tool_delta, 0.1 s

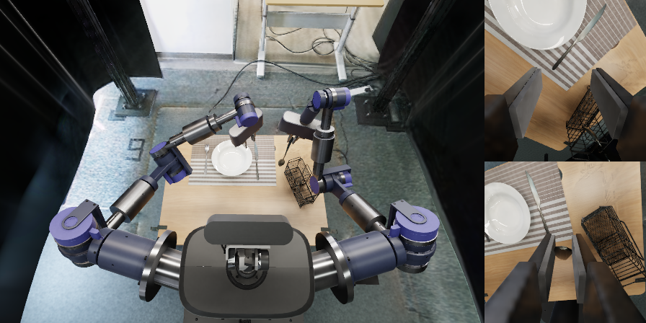R 211 997 614, -12 99 12, 96 14 -25, 14. L 36 1053 636, 11 99 6, 73 -12 67, 40. Camera 1315, 1 89 46, 100 -1 0

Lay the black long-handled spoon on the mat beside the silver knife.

R498491503501498518496 L501501499500497492499
